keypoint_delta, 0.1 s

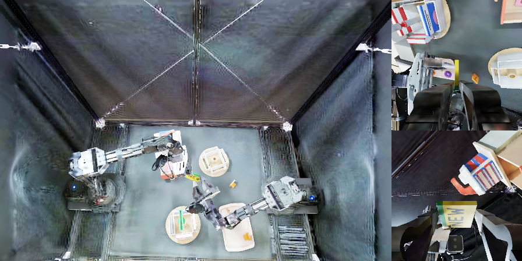R 31 1031 248, -46 -2 89, -57 77 -28, 45. L -3 993 275, 37 87 -33, 1 35 94, 5. Camera 1256, 2 90 44, 100 -2 0

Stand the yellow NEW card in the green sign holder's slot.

R500499500508490505491513496 L500500500500498495500502504
